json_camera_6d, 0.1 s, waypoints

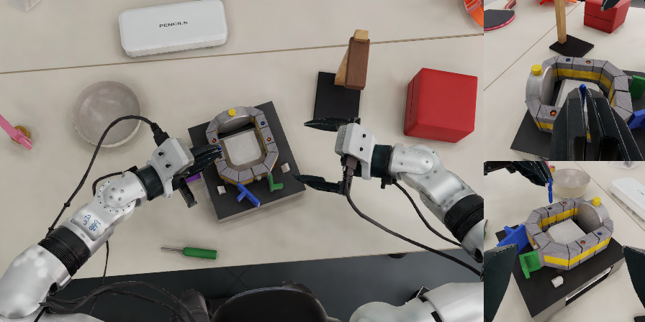R 100 -16 814, -92 -14 36, 24 -94 24, 82. L -44 -15 824, 82 -41 41, 52 83 -21, 5. Camera 938, 0 -24 -97
{"right": {"position": [0.100, -0.016, 0.814], "rotation": [-0.308, -0.309, -0.900, 0.239, -0.940, 0.241], "gripper": 0.082}, "left": {"position": [-0.044, -0.015, 0.824], "rotation": [0.259, -0.382, -0.887, 0.517, 0.831, -0.207], "gripper": 0.005}}

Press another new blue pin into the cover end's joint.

{"right": {"position": [0.101, -0.017, 0.815], "rotation": [-0.305, -0.309, -0.901, 0.237, -0.941, 0.243], "gripper": 0.083}, "left": {"position": [-0.046, -0.012, 0.827], "rotation": [0.246, -0.387, -0.889, 0.519, 0.827, -0.216], "gripper": 0.000}}
